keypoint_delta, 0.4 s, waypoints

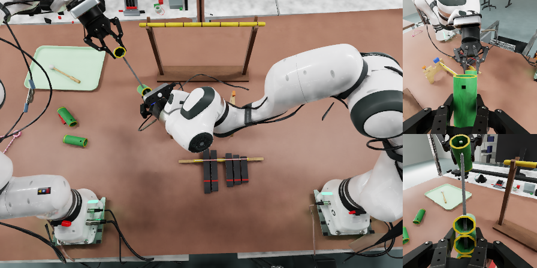R -202 766 439, -54 49 69, 79 2 61, 39. L -297 666 556, 53 64 -56, -77 9 -63, 40. Camera 1039, -2 93 36, 100 2 0

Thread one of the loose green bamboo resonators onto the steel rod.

R502505498531504523469502475 L497501504533496525471503475
